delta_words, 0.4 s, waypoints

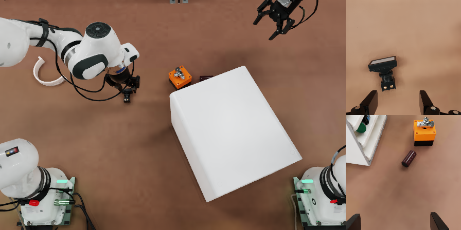R 339 812 688, -48 82 -32, -55 0 83, 89. L -208 919 493, 7 100 -2, 99 -7 -13, 58. Camera 1019, -2 93 38, 100 2 0

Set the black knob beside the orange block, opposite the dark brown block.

R right 0 open 1 L left 15 up 6 away 5 tipaway 1 ccw 7 tipleft 3 close 1
